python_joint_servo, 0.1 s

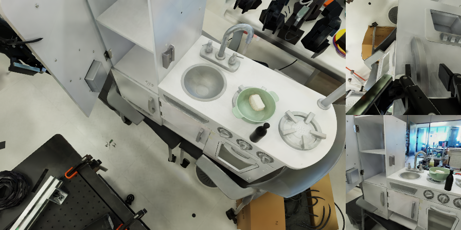R joints 42 4 4 -121 -38 118 110, 466 307 432, 39 -38 -84, 69 73 -1, 45. Camera 435 -208 937, 29 30 -91, 72 -70 0
arm.servo_j([0.729, 0.063, 0.071, -2.115, -0.665, 2.057, 1.923])
arm.gripper.move(0.045)

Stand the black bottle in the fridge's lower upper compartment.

arm.servo_j([0.737, 0.007, 0.081, -2.172, -0.664, 2.105, 1.872])
